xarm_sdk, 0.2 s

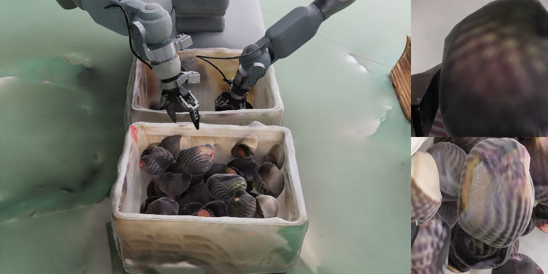R 583 -44 347, 26 27 -93, 68 63 38, 100. L 276 90 113, -15 -29 -95, -2 96 -29, 71. Camera 1452 -21 1149, -72 3 -70, 2 100 2
right.set_servo_cartesian([583.1, -44.5, 347.1, 157.8, -1.1, 133.6])
right.set_gripper_position(840)
left.set_servo_cartesian([276.4, 90.5, 113.0, -163.2, -8.8, 178.6])
left.set_gripper_position(596)

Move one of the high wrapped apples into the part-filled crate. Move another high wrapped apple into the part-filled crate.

right.set_servo_cartesian([607.9, -47.8, 331.5, 158.1, -0.9, 133.1])
right.set_gripper_position(850)
left.set_servo_cartesian([273.6, 88.8, 79.6, -163.6, -9.1, 178.7])
left.set_gripper_position(252)
